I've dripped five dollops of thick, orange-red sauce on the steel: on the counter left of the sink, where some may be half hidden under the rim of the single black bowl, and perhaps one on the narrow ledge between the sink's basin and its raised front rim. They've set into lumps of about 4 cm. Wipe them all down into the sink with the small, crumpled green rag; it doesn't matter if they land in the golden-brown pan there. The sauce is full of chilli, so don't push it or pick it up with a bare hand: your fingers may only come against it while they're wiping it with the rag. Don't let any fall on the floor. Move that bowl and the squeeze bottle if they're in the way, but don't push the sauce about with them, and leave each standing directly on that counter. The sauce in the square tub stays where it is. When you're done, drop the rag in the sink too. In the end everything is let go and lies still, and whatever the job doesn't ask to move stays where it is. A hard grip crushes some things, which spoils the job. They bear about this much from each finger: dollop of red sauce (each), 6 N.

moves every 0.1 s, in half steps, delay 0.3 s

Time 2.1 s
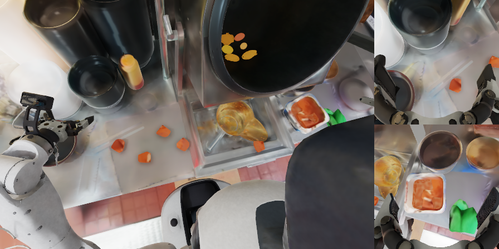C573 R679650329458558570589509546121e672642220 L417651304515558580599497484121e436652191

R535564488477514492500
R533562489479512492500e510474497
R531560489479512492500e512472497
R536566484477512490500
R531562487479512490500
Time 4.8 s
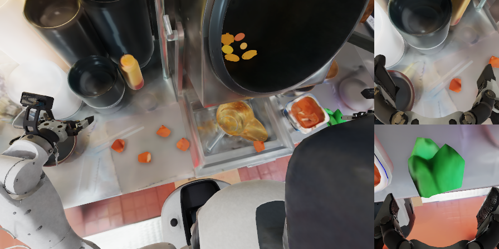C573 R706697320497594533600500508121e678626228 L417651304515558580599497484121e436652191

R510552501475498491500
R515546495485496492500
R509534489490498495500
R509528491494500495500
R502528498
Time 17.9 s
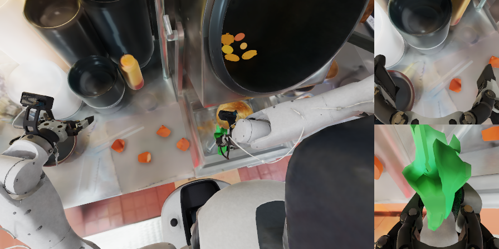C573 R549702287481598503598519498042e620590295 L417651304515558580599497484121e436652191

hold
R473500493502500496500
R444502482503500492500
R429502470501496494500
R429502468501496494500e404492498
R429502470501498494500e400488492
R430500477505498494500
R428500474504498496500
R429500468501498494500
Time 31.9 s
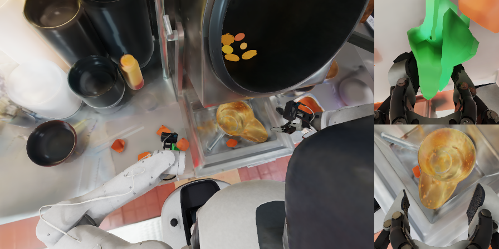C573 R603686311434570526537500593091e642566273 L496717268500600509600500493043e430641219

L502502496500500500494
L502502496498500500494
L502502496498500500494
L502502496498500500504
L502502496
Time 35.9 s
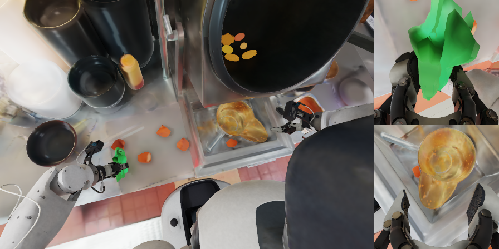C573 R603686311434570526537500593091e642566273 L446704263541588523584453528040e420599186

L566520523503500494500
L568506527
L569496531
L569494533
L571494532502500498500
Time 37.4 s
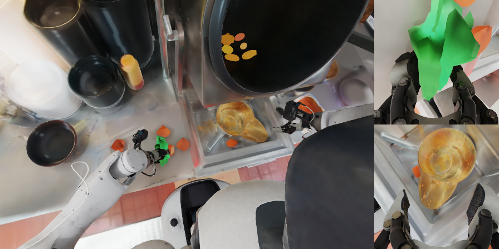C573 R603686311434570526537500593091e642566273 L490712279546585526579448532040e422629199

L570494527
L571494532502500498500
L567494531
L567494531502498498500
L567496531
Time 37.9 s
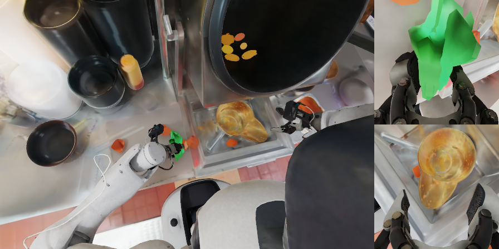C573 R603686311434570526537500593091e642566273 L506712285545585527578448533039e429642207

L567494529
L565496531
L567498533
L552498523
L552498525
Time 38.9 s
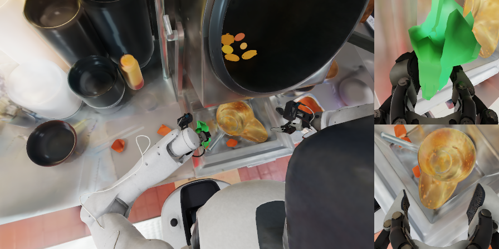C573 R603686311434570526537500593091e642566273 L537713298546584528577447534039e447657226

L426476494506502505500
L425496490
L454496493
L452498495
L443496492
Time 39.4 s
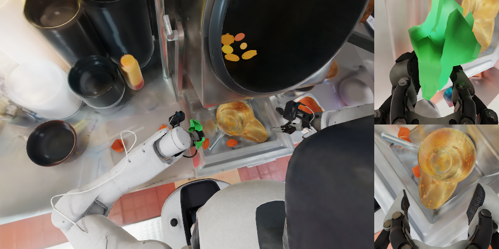C573 R603686311434570526537500593091e642566273 L525702295546584528577446534039e435644226

L424498494e462450464
L452496497e476462481
L450498495500502502500
L443496490
L422500494
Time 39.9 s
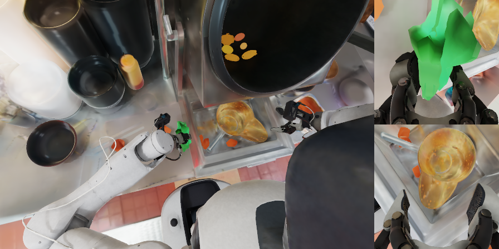C573 R603686311434570526537500593091e642566273 L511702293546584528578447534039e427635218

L448500497
L448500497
L441498492502502500500
L420502492
L448502495
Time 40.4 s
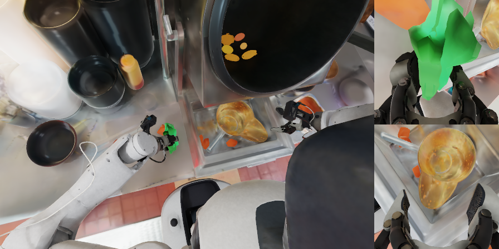C573 R603686311434570526537500593091e642566273 L497702290546584527578447533039e422627211

L450502495
L441500490500502500500
L421502490
L448502495
L450502495
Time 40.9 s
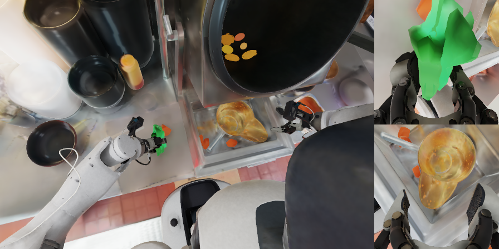C573 R603686311434570526537500593091e642566273 L483702288547584527578446531039e420621205

L441500492500502500500
L421502490
L448500495
L450500495502500502500
L441500492
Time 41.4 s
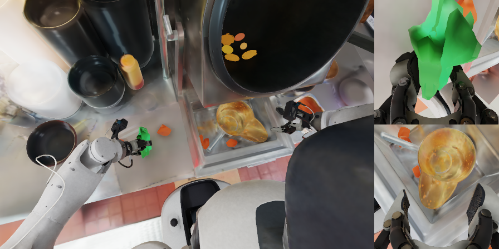C573 R603686311434570526537500593092e642566273 L468702285547584526578446531039e419616199

L421502490
L448502495
L450502495500500502500
L441500492
L423500490500500502500
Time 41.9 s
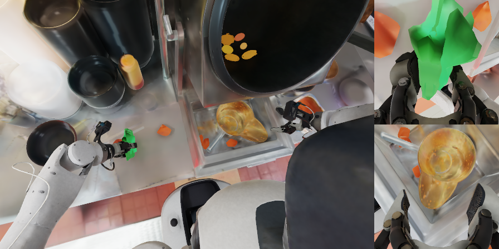C573 R603686311434570526537500593092e642566273 L453702283547584527579446530039e419613196

L448500495
L450498497
L440498494
L428498495500500500500
L452498499e502514502
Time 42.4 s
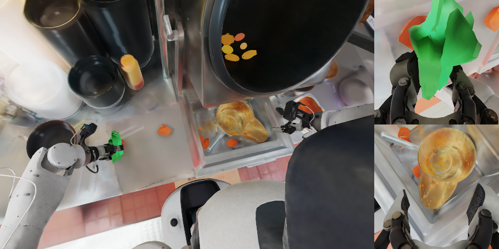C573 R603686311434570526537500593092e642566273 L439703280547584526579447530039e419612195

L463498504
L468502499
L466502496
L474500499
L480498502
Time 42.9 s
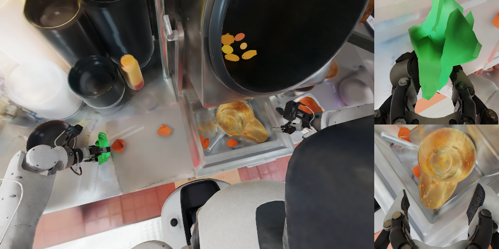C573 R603686311434570526537500593092e642566273 L426703279548584525579446529039e419614196

L483498504502502500500
L487498505
L488498503
L488498503
L487498505
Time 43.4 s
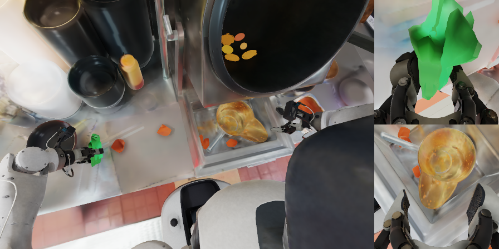C573 R603686311434570526537500593092e642566273 L419703277548584525579447529039e419615197

L493498505
L497498506
L501498506
L501496506
L501496506
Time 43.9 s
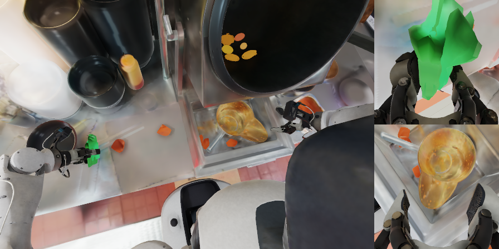C573 R603686311434570526537500593092e642566273 L416703277548584525579447529039e419615198

L501498506
L502500504
hold
hold
hold
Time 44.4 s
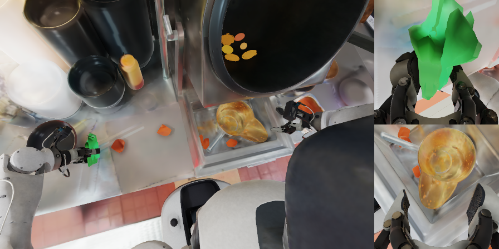C573 R603686311434570526537500593092e642566273 L417703277548584525579446529039e419616198

hold
hold
hold
hold
hold
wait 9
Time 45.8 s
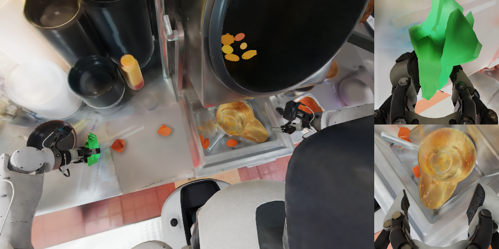C573 R603686311434570526537500593092e642566273 L417703277548584525579446529039e419616198

hold
L512522501
L522542504502500502500
L542550504
L555546508
L567526515498500500500
L573510518
L568500519
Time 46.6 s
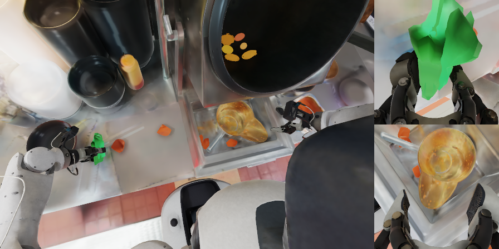C573 R603686311434570526537500593092e642566273 L421710280546585527580447528039e419618199

L566500519
L570500521
L570500519
L568500519
L570500521500504498500
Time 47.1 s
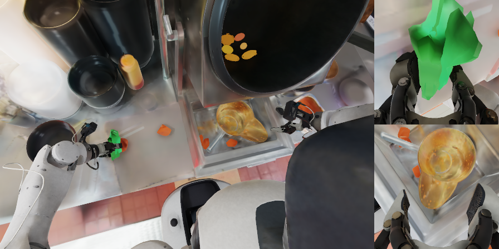C573 R603686311434570526537500593092e642566273 L438712285545585526580448530039e419620200

L570500521
L568500519500506498500
L570500519500506500500e510532517
L570500519e510532517
L573500518500508498500
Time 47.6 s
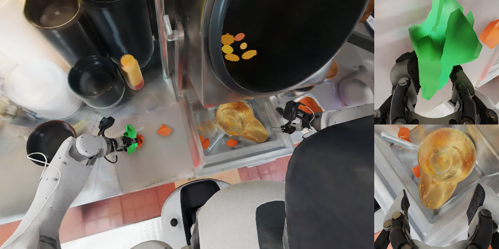C573 R603686311434570526537500593092e642566273 L454712291546585526580448528039e420623204

L573502518500510498500
L571498517500510498500
L571500515500510498500
L573500516500508500500
L571500511500508500500
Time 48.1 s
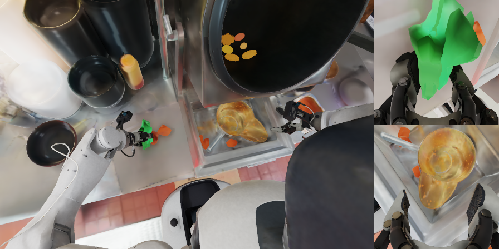C573 R603686311434570526537500593092e642566273 L471712297547585523582448524039e423630210

L571500509500510498500
L573500510498510498500
L571502509498508500500e525532529
L569502509500506500500e527534527
L574500508500506498500
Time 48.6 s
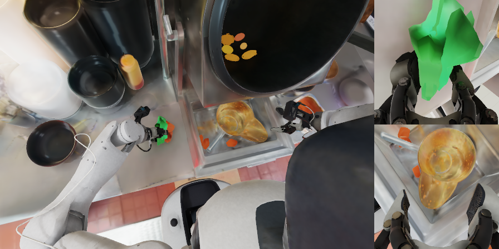C573 R603686311434570526537500593092e642566273 L488712301549585520583448518038e427636218

L572500505500506498504
L572500505
L574502506500504500500
L572502505498506498500
L570504507
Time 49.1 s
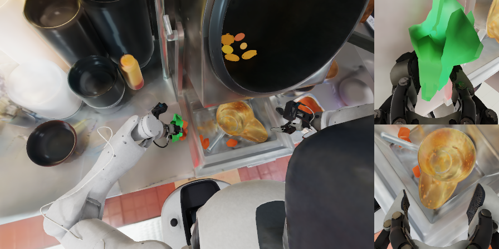C573 R603686311434570526537500593092e642566273 L505712304550585518584448515038e434643225

L569504509
L560504504
L556504504
L554504506
L554504502500504500500e536522518
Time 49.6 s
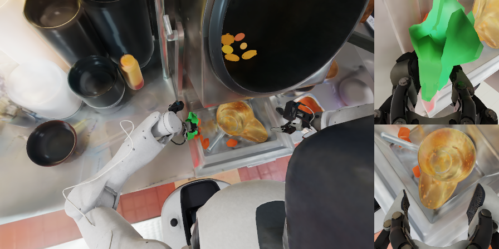C573 R603686311434570526537500593092e642566273 L523712306551584517584447513038e442648233

L528504499e523516506
L524504498
L524504500
L528500501
L520502500
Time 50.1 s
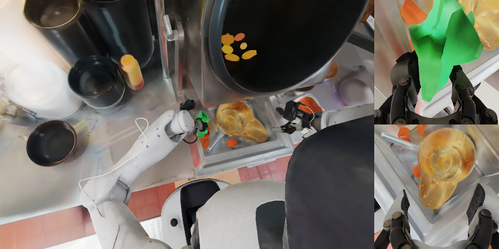C573 R603686311434570526537500593092e642566273 L534713308551585517584447512038e449652238

L516502500
L514502499
L514502499
L516502502
L514502499
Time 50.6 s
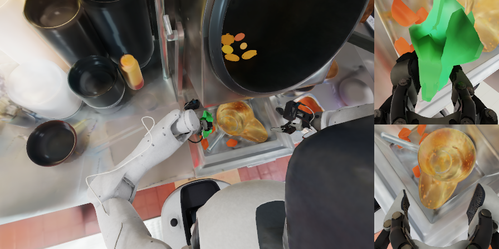C573 R603686311434570526537500593092e642566273 L539713309551584516584447512038e453653240

L506502499
hold
hold
hold
L498504524500500500490
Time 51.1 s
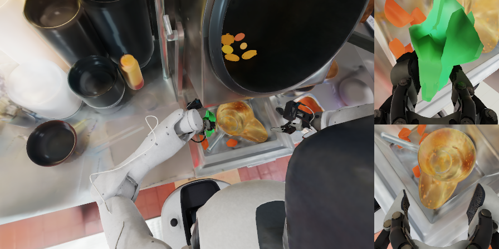C573 R603686311434570526537500593092e642566273 L542713309551584516584447512038e455653241

L497508552
L496504538500500502540
L499500512500500502540
L502502498500500500540
L500502498498500500521
L500502496498500500508
hold
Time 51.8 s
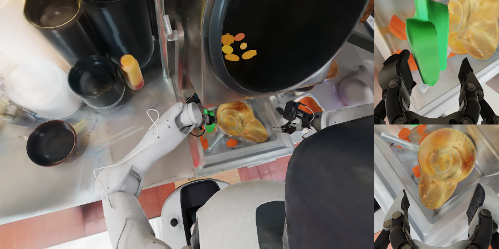C573 R603686311434570526537500593092e642566273 L541714316550585517584447512073e458652245

hold
hold
L484470476
L469442453
L455442453
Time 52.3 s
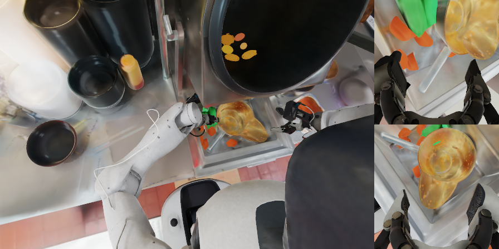C573 R603686311434570526537500593092e642566273 L541714316550585516584448512088e457652244

L452458457
L455470465
L451476467
L441480464
L443484468
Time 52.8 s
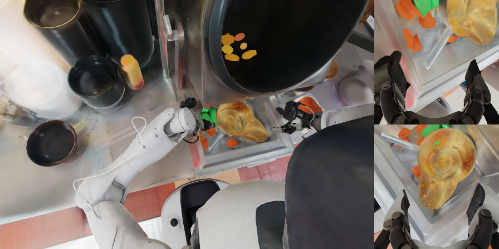C573 R603686311434570526537500593092e642566273 L533703305551585516584448512088e446649237

L443484468
L443484468
L445486470
L468492481
L473494485
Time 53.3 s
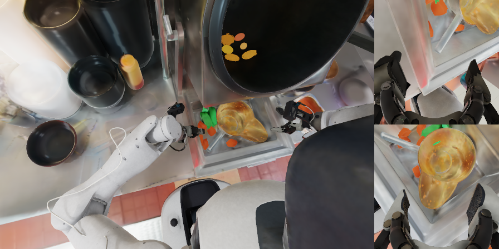C573 R603686311434570526537500593092e642566273 L519698297551585516584447512088e435644227

L474492483
L469492485
L477494488
L481496490
L485496490
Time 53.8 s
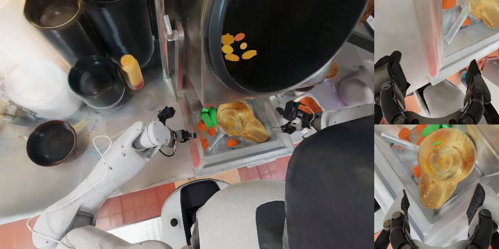C573 R603686311434570526537500593092e642566273 L511696292551585516584447512088e429639219

L485496492
L485496492
L485496492
L489496493
L494498495
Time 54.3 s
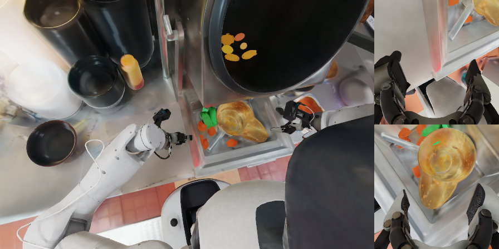C573 R603686311434570526537500593092e642566273 L507695290551585516584447512088e427637216

hold
hold
hold
hold
hold
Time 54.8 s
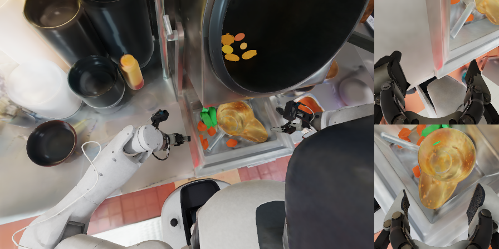C573 R603686311434570526537500593092e642566273 L505694288551585516584448512088e426636214

hold
hold
hold
hold
hold
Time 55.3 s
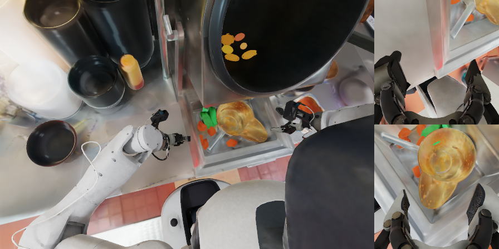C573 R603686311434570526537500593092e642566273 L505694288550585516584448512088e426636214

hold
hold
hold
hold
hold
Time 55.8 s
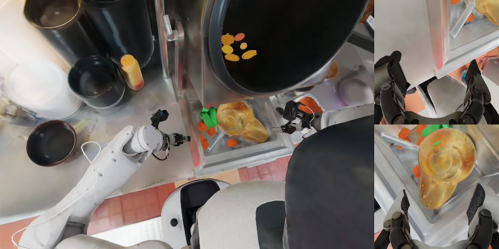C573 R603686311434570526537500593092e642566273 L505694288550585516584448512088e426636214

done
